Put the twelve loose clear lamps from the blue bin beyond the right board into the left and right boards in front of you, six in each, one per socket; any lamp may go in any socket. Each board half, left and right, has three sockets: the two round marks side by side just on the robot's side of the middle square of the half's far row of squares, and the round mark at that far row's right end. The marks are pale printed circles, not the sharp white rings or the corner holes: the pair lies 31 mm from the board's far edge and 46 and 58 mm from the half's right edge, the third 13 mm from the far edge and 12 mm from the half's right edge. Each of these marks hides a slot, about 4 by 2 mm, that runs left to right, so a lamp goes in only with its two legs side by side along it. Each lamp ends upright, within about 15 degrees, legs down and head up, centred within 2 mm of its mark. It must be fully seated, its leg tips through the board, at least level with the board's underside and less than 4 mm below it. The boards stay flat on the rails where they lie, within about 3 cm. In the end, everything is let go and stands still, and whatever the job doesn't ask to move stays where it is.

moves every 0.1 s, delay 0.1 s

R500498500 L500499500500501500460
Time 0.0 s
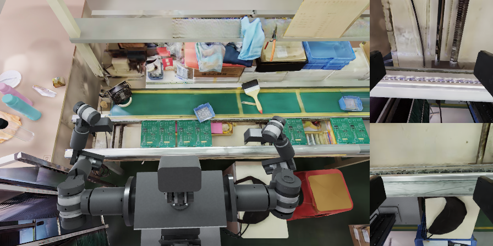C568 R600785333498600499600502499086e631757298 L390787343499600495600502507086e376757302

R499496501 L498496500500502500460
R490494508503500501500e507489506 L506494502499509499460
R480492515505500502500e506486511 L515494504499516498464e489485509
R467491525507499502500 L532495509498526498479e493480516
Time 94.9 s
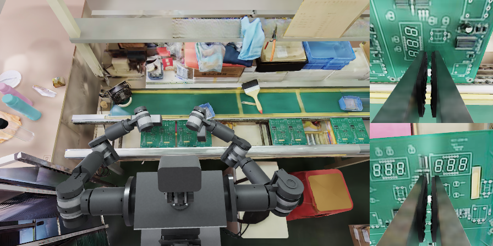C568 R533800350515599499496499400003e573745316 L454798360499599514400499497003e401747317

L500504500e508510493
L500503500e508510493
hold
hold
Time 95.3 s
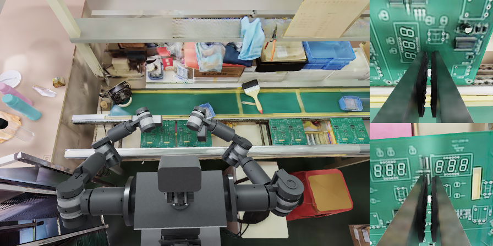C568 R533800350515599499496499400003e574745317 L454799361498599514400498497003e403749316

hold
L500501499
L500502499
hold
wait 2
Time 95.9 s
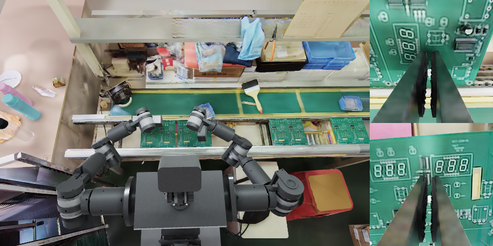C568 R533800350515599499496499400003e574745317 L454799360498599514400499497003e403749316

hold
L500501500
L499502500
L499503500
L500503500
Le505506495
Le505506495
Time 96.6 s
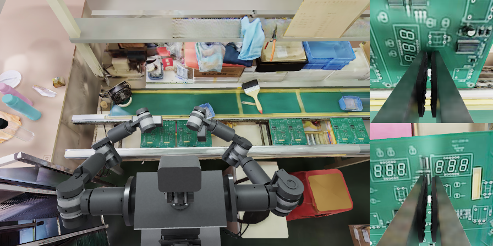C568 R533800350515599499496499400003e574745317 L453800361498599514400498497003e404750315

hold
hold
hold
L500500500500501500514
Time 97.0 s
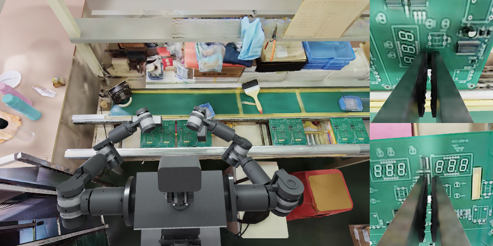C568 R533800350515599499496499400003e574745317 L453800360498599514400498497003e404751315

L500500500500501500508
hold
hold
hold
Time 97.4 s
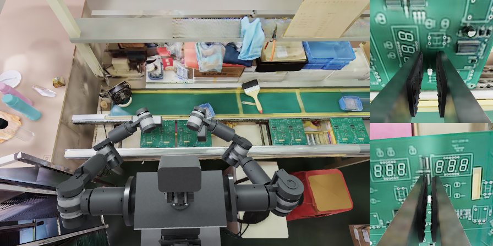C568 R533800350515599499496499400003e574745317 L453800360498599514400498498011e404751315

hold
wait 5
R500499500500500500514
R500500500500500500509
hold
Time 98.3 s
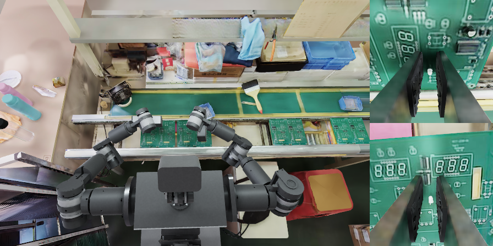C568 R533800351515599499495499400014e574745317 L453800360498599514400498498011e404751315

hold
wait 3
R500498500 L500499500
R500497500 L500497500
R501491500501502501500 L501495500
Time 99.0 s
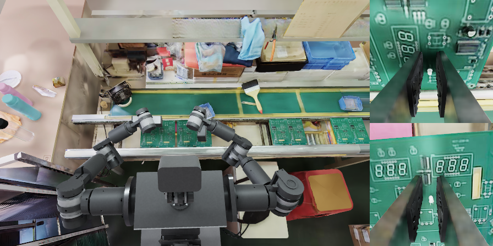C568 R533799351515599499495499400012e574745317 L453800360498599514400498498011e404751315

R502486500501504502500 L502493500
R501490500501518507500 L501491499499496497500
R499495500502531513500e521511499 L501489499498492495500e503502498
R499498499500538516500e526517495 L500488497494482488500e499505495
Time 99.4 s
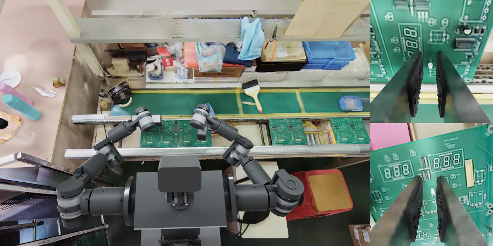C568 R533795351504600499469500405012e578747317 L454796360501599513400502492011e404751314

R499500499497541517500 L499488495490473482500
R499501499494542517500 L498488494486468481500
R499501500492541517500 L499488494484467480500
R499501500489541517500 L499487493481467481500e491506494
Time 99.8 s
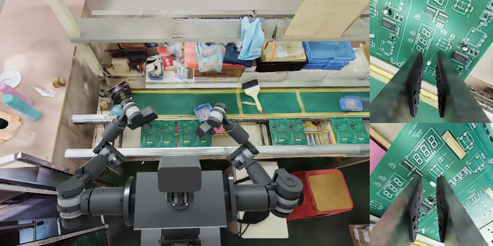C568 R532795350477597496422479442012e587756312 L453791358526597502418523447011e403754312

R499500499486540517500e516520482 L498488493478467482500e490504495
R499500499483539517500e516517483 L498488495477470484500
R499500500481538517500 L498489495476471485500
R498500499478536517500 L499494495481479489500
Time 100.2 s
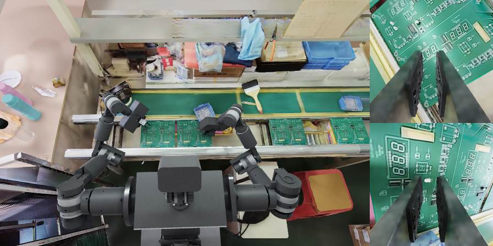C568 R531795350452587495413452503012e591764304 L452786356552585489458514410011e401756309

R499500499476535517500 L500499497486487493500e493502498
R499500499473533517500 L500502499492493497500e490500499
R498500499471531517500e505511483 L499503500498498499500
R498499499468529516500e507509486
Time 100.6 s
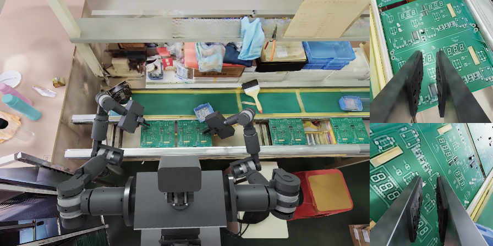C568 R530794350429570493442448563012e592770296 L453786355559579485470504405011e400757308

R499499499467527516500
R499499500466524516500
R499500500465522516500
R497501501473515512500 Le493499501
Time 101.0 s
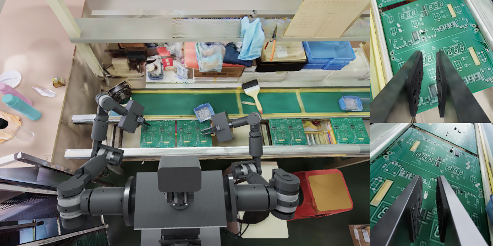C568 R530794350413549492482483597012e593773292 L453786355559579485470504405011e400757308

R496503501480510509500e506502496 Le492499501
R498503501490505505500e509501497
R501505500
R500503500
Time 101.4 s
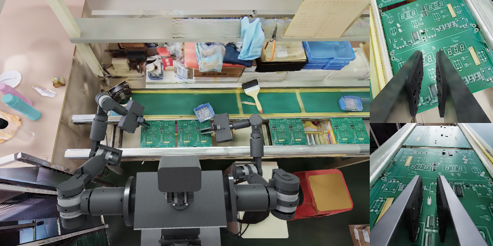C568 R529795351409540492492500600012e594774290 L453786355559579485470505405011e398757308

hold
hold
hold
R499502499
R499503499
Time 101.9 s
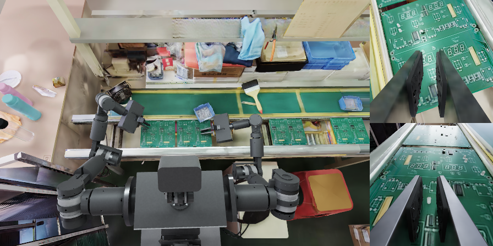C568 R529795350409540492492499600012e594774290 L453786355559579485470505405011e398757308

R499506499
R500508500
R500505500
Re506500500
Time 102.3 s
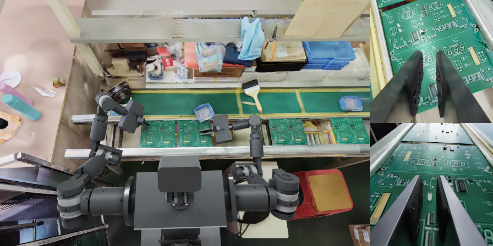C568 R529798350409540492491500600012e594774290 L453786355559579485470505405011e398757308

Re506500500
hold
hold
hold
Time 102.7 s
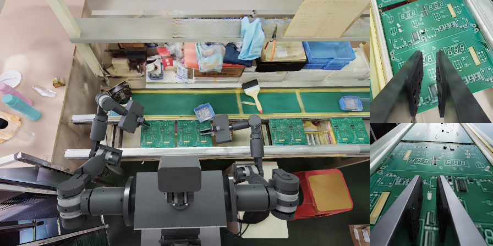C568 R529798350409540492491499600012e595774289 L453786355559579485470505405011e398757308

R500500500500500500495
R500500500500500500495
R500500500500500500495
R500500500500500500495
hold
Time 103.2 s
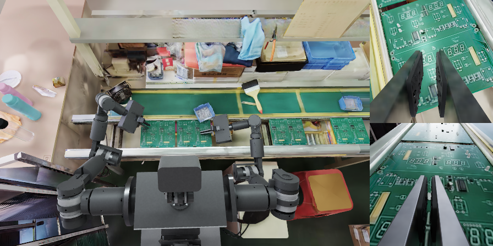C568 R529798350409540492491499600003e595774289 L453786355559579485470505405011e398757308

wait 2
R500499500500500499508
R500498499501499499500
R501495499509496498500
R502493499515494496500
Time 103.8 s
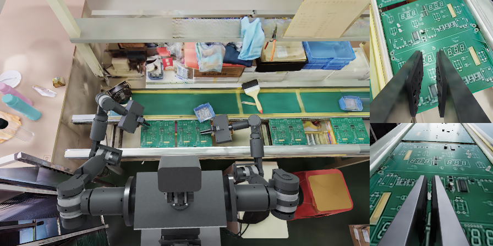C568 R529797350410542492489494599003e596774290 L453786355559579485470505405011e398757308

R503492502528487494500
R505492506539481493500
R506491508542478493500e514493510
R505491507542476492500e514493511
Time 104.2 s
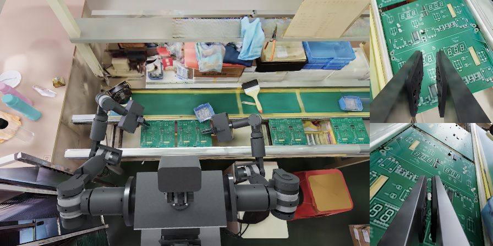C568 R530794352415553494463449578003e598772292 L453786355559579485470505405011e398757308

R506492508541474491500
R506492508541473491500
R507492509539472489500
R507494509536471487500
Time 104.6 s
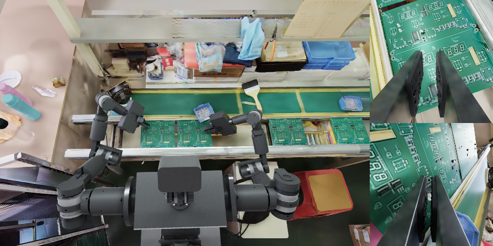C568 R533790355424565498436425515003e602768298 L453786355559579485470505405011e398757308

R509498513527477480500
R511503515519484474500
R512507516511494471500
R511510516504504470500
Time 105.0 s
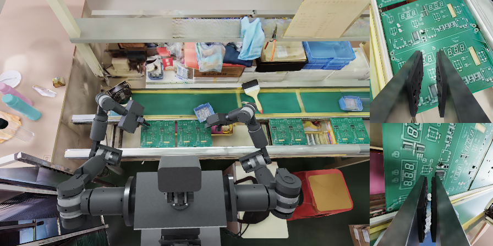C568 R537792361451587504415453476003e601760307 L453786355559579485470505405011e398757308

R510511515503507471500
R510510514503507472500
R506509511503503478500
R502507509503499485500
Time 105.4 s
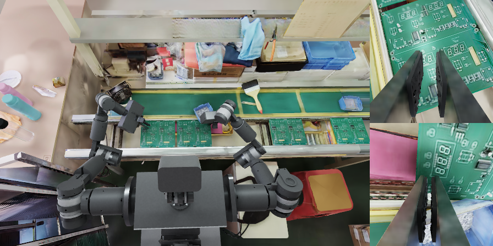C568 R541796367488599511402490483003e593753315 L453786355559579485470505405011e398757308

R500505505502499493500
R499504502
R500503500
hold
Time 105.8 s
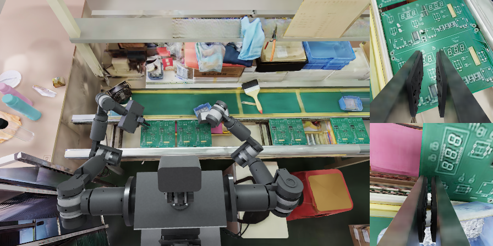C568 R541798368494599513402496482003e589751316 L453786355559579485470505405011e398757308

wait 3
R501500501
R501501502
R500502501
R500502500
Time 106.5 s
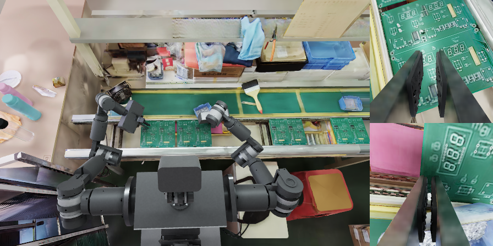C568 R541798368494599513402496482003e590751316 L453786355559579485470505405011e398757308

hold
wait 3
R501501501
R501501501
R501502501
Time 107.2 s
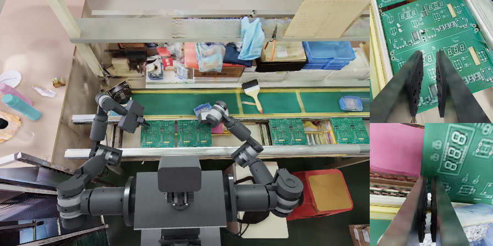C568 R541799368494599513402496482003e590751316 L453786355559579485470505405011e398757308

R500503500
hold
hold
hold
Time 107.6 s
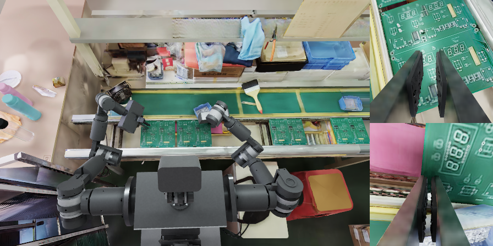C568 R541799369494599514402496482003e590751316 L453786355559579485470505405011e398757308

hold
hold
R500501500
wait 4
R500501500500500500514
R500501500500500500507
hold
hold
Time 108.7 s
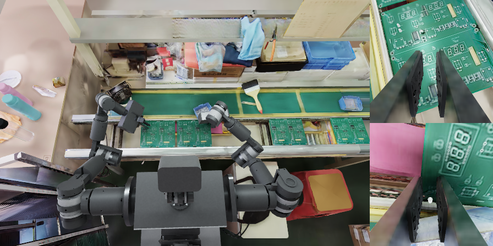C568 R541800369494599513402496482010e590752316 L453786355559579485470505405011e398757308

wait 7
R500499498
R501498497
R501495493502492499500
R501493490504484498500
